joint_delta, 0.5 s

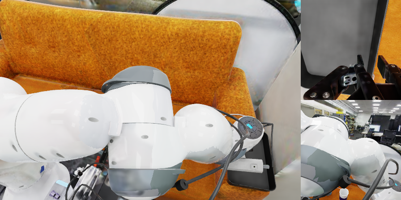R joints -79 69 22 -90 -26 166 -60, 396 -585 222, 28 -11 -95, -15 98 -15, 30. Camera -74 -383 1065, 57 20 -79, 33 -94 0

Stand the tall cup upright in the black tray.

R600340457263556524765506
